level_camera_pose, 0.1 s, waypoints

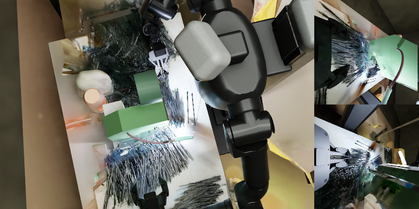R 29 1657 397, 20 68 -70, -96 0 -27, 0. L -43 1631 -38, -21 67 72, 96 1 28, 92. Camera 1739, 0 99 17, 100 0 0
R507914349520568430404500473000 L489908240479567572596501528092

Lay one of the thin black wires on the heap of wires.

R474918350507567426401499490000 L489908241480567571596500527092
